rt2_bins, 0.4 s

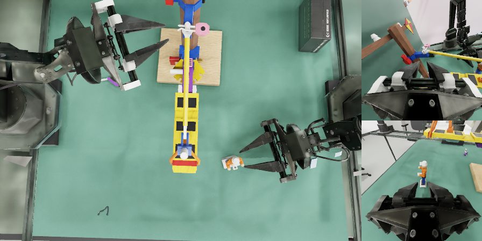R -121 -138 50, -26 88 -39, 96 29 1, 33. L 88 62 307, 36 -93 -12, -88 -29 -39, 21. Camera -154 8 795, 17 3 -98, 1 -100 -3

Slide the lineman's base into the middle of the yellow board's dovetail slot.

0 125 139 123 128 128 128 142 128 128 128 128 128 128 181
